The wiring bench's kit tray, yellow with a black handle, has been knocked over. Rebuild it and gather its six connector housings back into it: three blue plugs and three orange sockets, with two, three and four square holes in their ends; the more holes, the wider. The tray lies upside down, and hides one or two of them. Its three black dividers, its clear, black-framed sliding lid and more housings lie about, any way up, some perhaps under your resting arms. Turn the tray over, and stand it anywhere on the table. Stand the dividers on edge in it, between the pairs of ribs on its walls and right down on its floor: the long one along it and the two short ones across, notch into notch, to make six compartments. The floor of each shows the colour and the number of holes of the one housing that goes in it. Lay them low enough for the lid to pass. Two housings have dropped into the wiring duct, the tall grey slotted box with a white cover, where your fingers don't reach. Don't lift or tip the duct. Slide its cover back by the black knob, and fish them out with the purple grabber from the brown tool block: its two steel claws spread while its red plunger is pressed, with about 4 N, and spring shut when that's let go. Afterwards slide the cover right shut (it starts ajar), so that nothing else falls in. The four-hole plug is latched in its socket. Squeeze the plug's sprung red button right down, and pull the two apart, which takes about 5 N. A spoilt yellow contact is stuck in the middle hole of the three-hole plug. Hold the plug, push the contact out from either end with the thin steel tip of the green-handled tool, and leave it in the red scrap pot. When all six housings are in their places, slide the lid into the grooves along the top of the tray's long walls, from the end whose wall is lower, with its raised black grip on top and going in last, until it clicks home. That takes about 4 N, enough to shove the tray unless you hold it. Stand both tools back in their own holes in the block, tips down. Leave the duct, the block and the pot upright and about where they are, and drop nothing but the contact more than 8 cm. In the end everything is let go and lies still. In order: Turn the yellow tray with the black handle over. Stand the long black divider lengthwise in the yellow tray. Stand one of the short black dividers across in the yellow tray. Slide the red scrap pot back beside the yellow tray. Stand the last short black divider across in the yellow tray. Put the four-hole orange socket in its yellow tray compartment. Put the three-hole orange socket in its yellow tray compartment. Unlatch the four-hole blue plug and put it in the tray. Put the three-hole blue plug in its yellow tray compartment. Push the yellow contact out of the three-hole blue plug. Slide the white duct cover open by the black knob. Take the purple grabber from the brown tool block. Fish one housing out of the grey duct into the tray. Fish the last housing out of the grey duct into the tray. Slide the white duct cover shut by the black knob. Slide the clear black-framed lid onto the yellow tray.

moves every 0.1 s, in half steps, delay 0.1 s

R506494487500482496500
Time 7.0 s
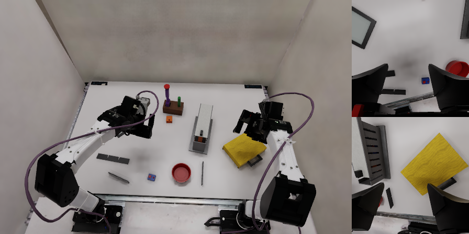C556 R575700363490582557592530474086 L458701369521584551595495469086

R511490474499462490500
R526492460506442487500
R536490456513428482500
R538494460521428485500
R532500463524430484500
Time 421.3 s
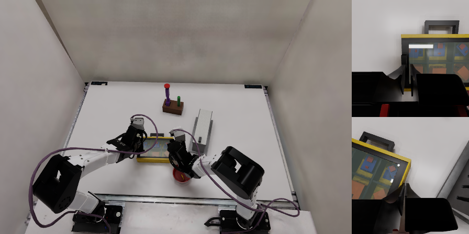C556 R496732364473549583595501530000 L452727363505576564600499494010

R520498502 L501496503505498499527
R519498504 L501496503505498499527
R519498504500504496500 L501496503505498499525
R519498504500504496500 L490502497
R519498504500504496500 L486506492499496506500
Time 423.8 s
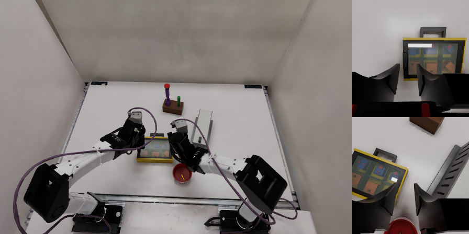C556 R498713364474549583595501530032 L452714363505575566600498495036

R498506499
R498504499
hold
hold
hold
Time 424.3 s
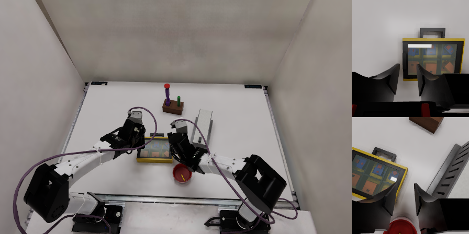C556 R498714364474550583595500530032 L452714364505575566600498495036

hold
hold
hold
hold
hold
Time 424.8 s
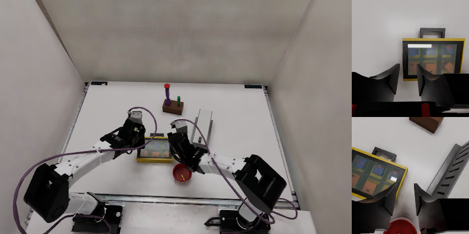C556 R498714364474550583595500530032 L452714364505575566600498495036

hold
hold
hold
hold
hold
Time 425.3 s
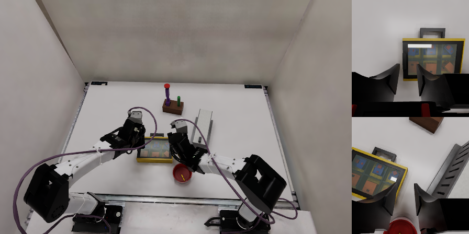C556 R498714364474550583595500530032 L452714364505575566600498495036

done
